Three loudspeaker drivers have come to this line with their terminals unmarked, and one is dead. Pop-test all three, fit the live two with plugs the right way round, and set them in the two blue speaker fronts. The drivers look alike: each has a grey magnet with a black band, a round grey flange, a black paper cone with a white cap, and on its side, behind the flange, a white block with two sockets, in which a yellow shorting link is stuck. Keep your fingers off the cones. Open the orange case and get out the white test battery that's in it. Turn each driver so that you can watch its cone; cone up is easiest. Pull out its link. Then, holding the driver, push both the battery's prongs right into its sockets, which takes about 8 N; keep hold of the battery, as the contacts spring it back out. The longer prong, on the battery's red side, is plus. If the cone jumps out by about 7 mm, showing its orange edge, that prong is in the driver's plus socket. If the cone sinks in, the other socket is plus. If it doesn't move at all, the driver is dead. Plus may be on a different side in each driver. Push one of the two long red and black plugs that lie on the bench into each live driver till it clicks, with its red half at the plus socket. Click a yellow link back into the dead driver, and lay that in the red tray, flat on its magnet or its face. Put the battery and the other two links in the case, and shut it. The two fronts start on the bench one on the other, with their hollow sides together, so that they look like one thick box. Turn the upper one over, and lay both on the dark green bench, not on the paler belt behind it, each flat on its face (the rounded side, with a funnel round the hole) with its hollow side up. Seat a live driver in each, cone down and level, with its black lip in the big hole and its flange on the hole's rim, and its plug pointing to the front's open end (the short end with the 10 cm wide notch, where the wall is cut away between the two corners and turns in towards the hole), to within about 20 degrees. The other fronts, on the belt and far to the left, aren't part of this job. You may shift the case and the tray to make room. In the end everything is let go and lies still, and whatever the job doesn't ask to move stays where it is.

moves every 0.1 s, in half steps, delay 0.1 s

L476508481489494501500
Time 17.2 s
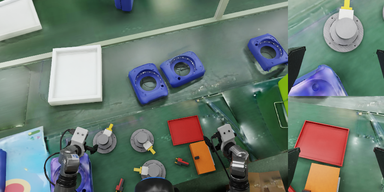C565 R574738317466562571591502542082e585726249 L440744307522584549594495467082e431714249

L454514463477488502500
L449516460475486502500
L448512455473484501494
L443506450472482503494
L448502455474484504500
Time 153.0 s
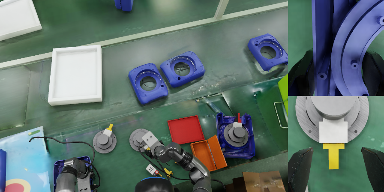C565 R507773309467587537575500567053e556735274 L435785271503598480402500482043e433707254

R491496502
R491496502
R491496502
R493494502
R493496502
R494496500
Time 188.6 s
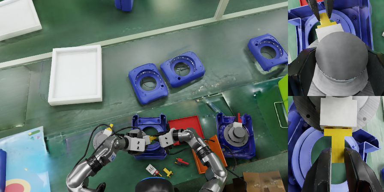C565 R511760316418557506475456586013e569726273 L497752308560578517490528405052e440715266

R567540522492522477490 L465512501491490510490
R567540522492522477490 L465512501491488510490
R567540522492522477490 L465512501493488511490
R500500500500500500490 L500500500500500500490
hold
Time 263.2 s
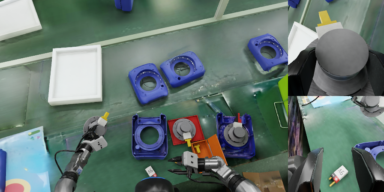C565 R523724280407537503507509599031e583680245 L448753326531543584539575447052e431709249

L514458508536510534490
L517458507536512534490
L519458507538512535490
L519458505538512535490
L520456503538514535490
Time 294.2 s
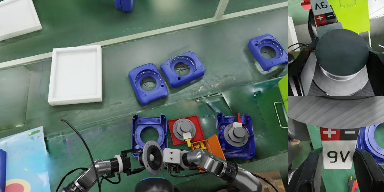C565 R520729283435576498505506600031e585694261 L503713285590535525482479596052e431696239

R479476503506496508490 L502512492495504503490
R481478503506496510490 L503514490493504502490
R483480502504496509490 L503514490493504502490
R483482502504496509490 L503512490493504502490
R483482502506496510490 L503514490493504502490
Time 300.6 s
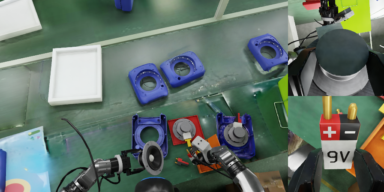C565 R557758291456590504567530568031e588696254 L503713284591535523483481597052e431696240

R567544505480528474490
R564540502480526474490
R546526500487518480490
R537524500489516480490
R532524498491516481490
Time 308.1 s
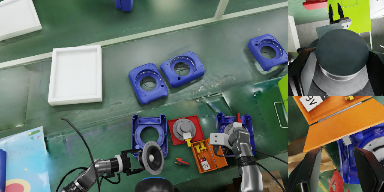C565 R589750302493600495512505599035e586696258 L503713284591535523483481597052e431696240

R527524515507456498500
R522528512507456498500
R518530509507456498500
R514532504505470497500
R508532500501486498500
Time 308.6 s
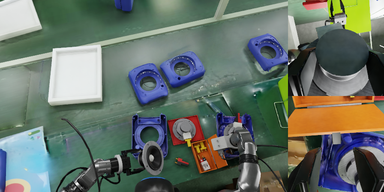C565 R592757304495600498479501598035e586700261 L503713284591535523483481597052e431696240

R506528500
R506524500
R509518498501500498500
R507518498
R507518498
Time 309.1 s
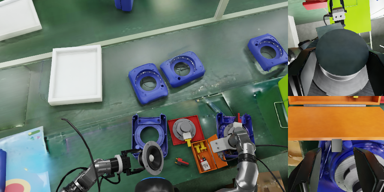C565 R592761304494600498477501597035e585703262 L503713284591535523483481597052e431696240

R507520498
R507514498
R507508498
R507504498
R505502497
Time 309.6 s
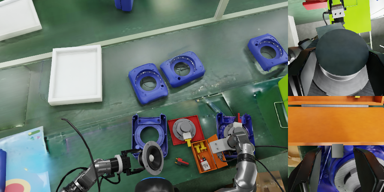C565 R592764304495600498477500597035e585704262 L503713284591535523483480597052e431696240

R505502497
R505502497
R504502499
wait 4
R472488495501498496500
R445476488
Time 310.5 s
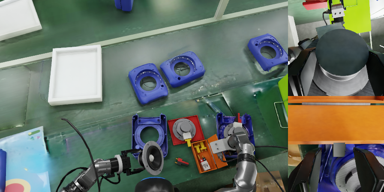C565 R592764304496600498478501597035e586703262 L503713284591535523483480597052e431696240

R449480489
R438496492501498498500
R428504491503500497500
R440502492
R445514490503500495500
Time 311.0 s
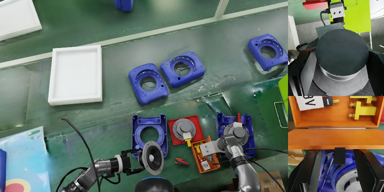C565 R581762301499600498477502597035e587699259 L503713284591535523483480597052e431696240

R443526489503500495500
R453522492
R462528494501498496500
R470532496
R467536493501498496500
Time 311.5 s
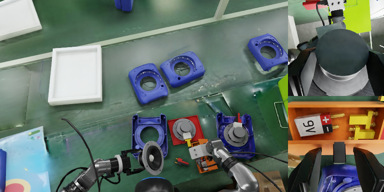C565 R570769299502600499477502597035e586702261 L503713284591535523483480597052e431696240

R481522495
R486520498
R488520499503498497500
R488522499
R492518500
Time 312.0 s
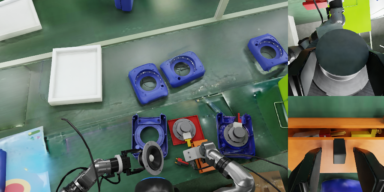C565 R567774298504600499477502597035e585705263 L503713284591535523483480597052e431696240

R492512500
R494510500
R496512501
R494516500501500498500
R496514501
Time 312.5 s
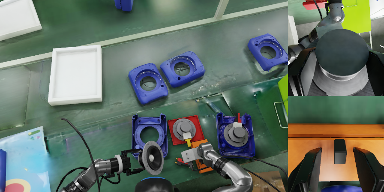C565 R566777297505600500477502597035e584708264 L503713284591535523483480597052e431696240

R498506501
hold
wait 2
R498470501 L503504505488494497490
R496440499 L504510507476490496490
R494438500 L504510507474490495490
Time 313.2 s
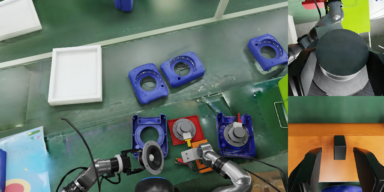C565 R567774298508600501478501597035e584707264 L503714285591535523480486597052e431696240

R479464492495500519500 L502512509470488496490
R473484485487504534500 L503512511464486495490
R468492481486508544500 L505516512458486493490
R463496482488510544500 L505516512456484493490
R459500481492514545500 L503516513456484493490
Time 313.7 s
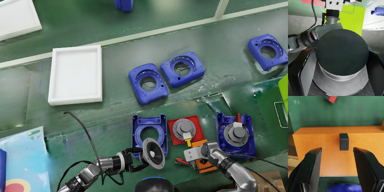C565 R564770295491599494481504598035e586703261 L504716287590537523472509595052e431697244

R459502483495516544500 L503518511456484493490
R463504484497520545500 L503516511456484493490
R462504488499522543500 L506516510456484493490
R467504491501526542500 L506516510455486492490
R469504494504528540500 L506516510455486492490
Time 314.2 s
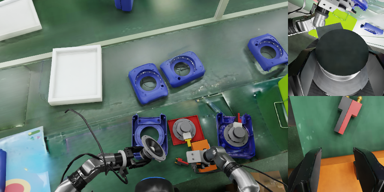C565 R557773289457590493495506600035e588704256 L505721290589540522460543581052e432698250

R476506498507530537500 L504516509456486493490
R481506501507532535500 L504514509456486493490
R490506506510534534500 L506514508456486493490
R494508507510536532500 L506512508456486493490
R501512511511534528500 L506512508457486491490
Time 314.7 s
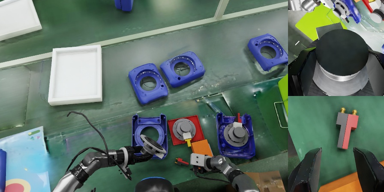C565 R554776288437577510518503598035e589707253 L506725293588543519454567558052e433700254

R505518512510532523500 L508512508457486491490
R505512512507520514500 L508512508457486491490
R504502507505510505500 L509512506455486490490
R501496504 L507510506455486490490
L509510506455486490490
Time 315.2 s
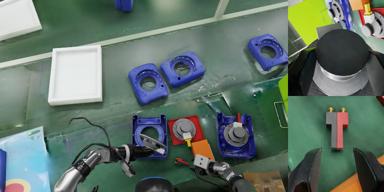C565 R555779289433571522531500595035e589711251 L507728296588544517452582531052e435701258

L509510506455486490490
L509510506456486488490
L509510506457486489490
L509510506457486489490
L510508509457486489490
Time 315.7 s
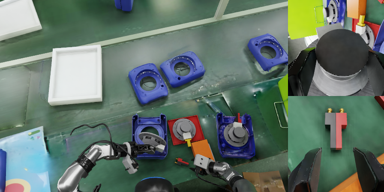C565 R555779289433571522532500595035e589711251 L508733298588545513456589494052e437703262

L510506509456486488490
L510506509456484488490
L508506508457484489490
L508506508457486489490
L511506507457486489490
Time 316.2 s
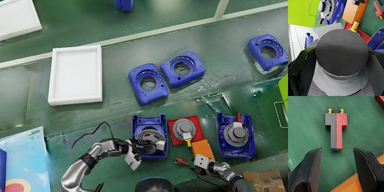C565 R555779289433571522532500595035e589711251 L508736301589544511462585463052e438705264

L510504509457486489490
L510504509457486489490
L510504509458486487490
L512504509458484487490
L512502509462486488490
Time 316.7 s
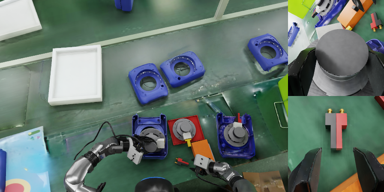C565 R555779289433571522532500595035e589711251 L509740303590543508473570434052e440707267

L510500509466488489490
L509498506473490491490
L509498506473490491490
L511498507472490490490
L511496507474492489490
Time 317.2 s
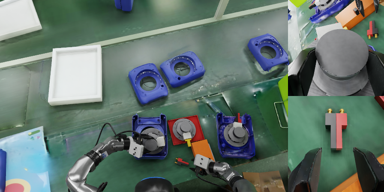C565 R555779289433571522532500595035e589711251 L510743305591541507483551416052e441708268

L507492504486496492490
L506490500495500495490
L507488498
L509486498
L509486498503502495490
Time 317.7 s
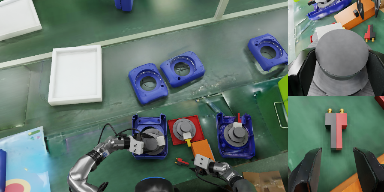C565 R555779289433571522532500595035e589711251 L510744306591540506487543411052e442709269

L509486498503502495490
L507486498503502495490
L504488499
L504490501
L501494502
hold
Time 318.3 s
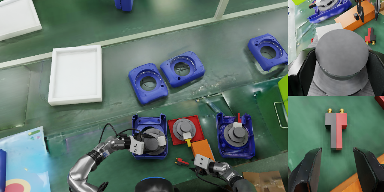C565 R555779289433571522532500595035e589711251 L511743306592538506487544411052e442709269

hold
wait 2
R491512504
R484522506
R482528506
R488526505501500498500
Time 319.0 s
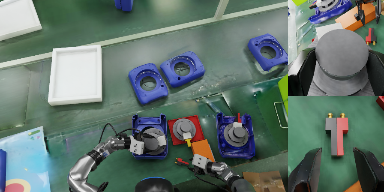C565 R553780290432569523532501595035e589713251 L511742306592538506487544411052e442709269

R493520504
R493516504
R493514504
R490514506
R490514506
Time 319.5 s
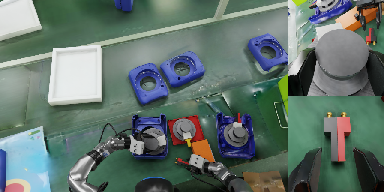C565 R550784291432569523533501594035e588716252 L511742306592538506488545411052e442709269

R491512504
R496508501
R498504501
R499502502501498498466
R499502502501498498466
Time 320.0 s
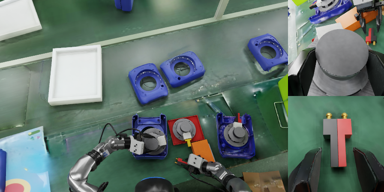C565 R549785291432570523533501594027e587718253 L511742306592538506487545411052e442709269

R498502501501498498481
R498502501501498498485
R498502499500500500485
R498502499500500500485
hold
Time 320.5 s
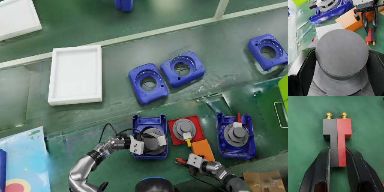C565 R549785292432570524533500594015e587716253 L511742306592538506487545411052e442709269

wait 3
R500476500500498500490
R499448502502494499490
R492416521511482499490
R487402542518474501490
R488394553523470500490
R493390556522470495490
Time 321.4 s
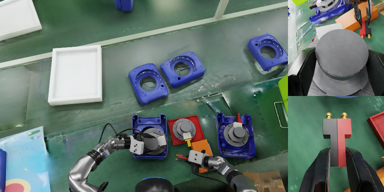C565 R549773295432571520521492597015e588709254 L511742306592538506487545411052e442709269

R494386561522470493490
R494386563523472492490
R492388560523474490490
R493390558526474488490
R482408543527474484490
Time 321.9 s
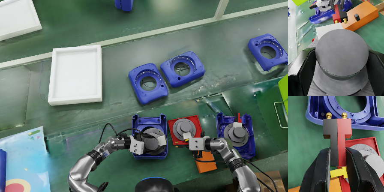C565 R547749308433572516496476597015e587701258 L511742306592538506487545411052e442709269

R473424530529474483490
R470456513522482487490
R470476503514488493490
R475488500509496496490
R477486500509496498490
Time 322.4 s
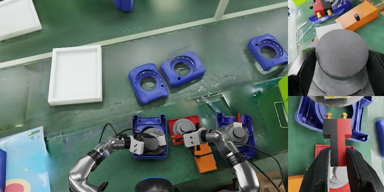C565 R541740312438577517480464591015e586699261 L511742306592538506488545411052e442709269

R479488501508496500490
R481488501508496500490
R479488501508496500490
R483486502508496500490
R489488503506498500490
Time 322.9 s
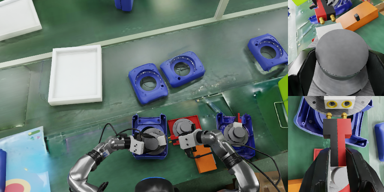C565 R537740311439577517477462590015e586699261 L511742306592538506488545411052e442709269

R495488505
R495486505
R497486503
R497486503
R497488503
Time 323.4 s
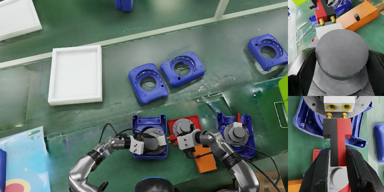C565 R537739311440578518477461589015e586699261 L511742306592538506488545411052e442709269

R497492503
R499494502
hold
hold
hold
